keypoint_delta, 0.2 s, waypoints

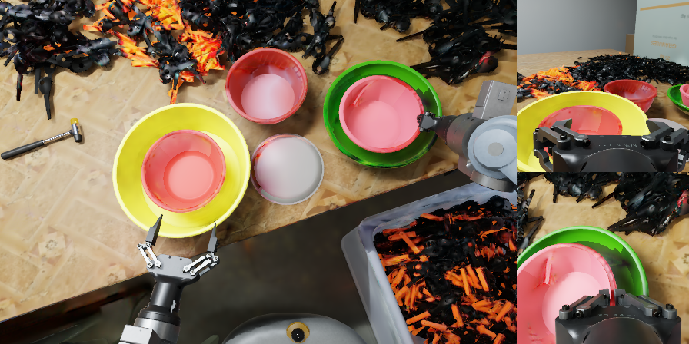R 298 784 321, -7 85 52, 97 19 -18, 7. L -183 701 96, 15 29 95, 99 1 -16, 103. Camera 865, -7 96 25, 100 7 0

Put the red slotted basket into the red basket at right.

R499489498507501499492498502 L497498502493512495513505498
